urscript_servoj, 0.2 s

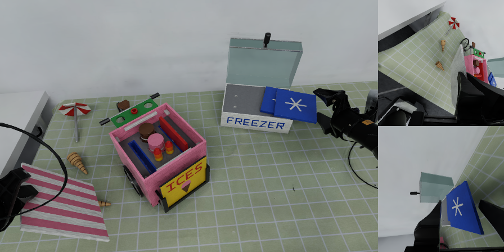R joints -19 125 -60 -49 -56 100, 520 -340 105, 91 36 -20, -10 -26 -96, 85. L joints 15 38 -34 -17 49 -29, 206 305 225, 69 -3 -72, 51 -68 53, 5. Camera 17 9 606, 66 3 -75, 0 -100 -5
servoj([-0.3281, 2.1749, -1.0555, -0.8638, -0.9801, 1.7414]) # right
rq_move(38) # right
servoj([0.2683, 0.6608, -0.5959, -0.2882, 0.8477, -0.4992]) # left
rq_move(243) # left

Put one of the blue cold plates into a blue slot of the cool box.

servoj([-0.3199, 2.1911, -1.0754, -0.8637, -0.9760, 1.7426]) # right
rq_move(35) # right
rq_move(255) # left
